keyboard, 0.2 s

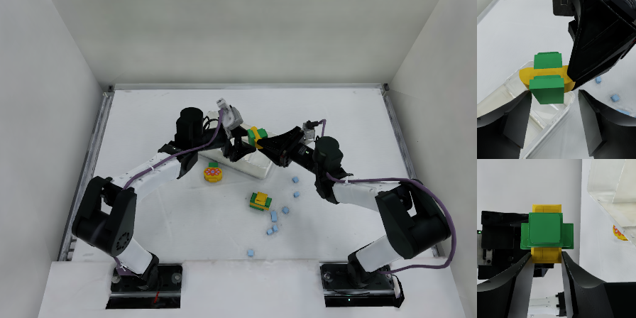R 72 758 508, -77 6 63, 9 100 1, 30. L 30 752 518, 93 17 31, 32 -3 -95, 56. Camera 969, 0 86 52, 100 0 0

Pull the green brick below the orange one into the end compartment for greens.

R> x30 L> x1
